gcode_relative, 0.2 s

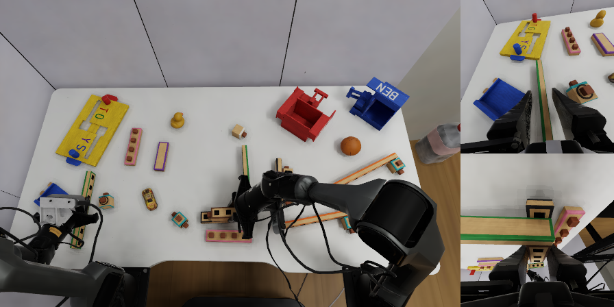R 184 31 46, -10 48 -87, -100 -4 9, 31. L 221 468 48, 77 0 -64, -1 -100 -1, 39. Camera 12 8 854, 40 3 -92, 0 -100 -4

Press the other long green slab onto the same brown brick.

T1 G91 G1 X-0.2 Y0.0 Z-0.9 A0.0 B0.0 C0.0 S0.0
